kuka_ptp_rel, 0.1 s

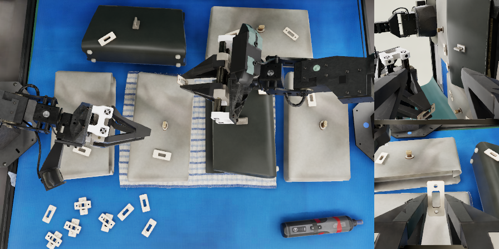R joints -5 0 38 -2 -17 2, 48 20 198, 9 94 -34, 100 -9 1, 15. L joints -9 -22 62 0 -21 89, -55 101 196, -14 -94 -32, 4 32 -95, 51. Camera -159 12 778, 21 1 -98, 1 -100 -1

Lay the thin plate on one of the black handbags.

R: PTP_REL {A1 -1.00, A2 0.95, A3 -3.73, A4 2.58, A5 7.28, A6 -2.35}
R: GRIP(0.0)
L: PTP_REL {A1 -2.21, A2 -0.59, A3 -1.78, A4 -0.81, A5 7.64, A6 0.54}
L: GRIP(51.8)
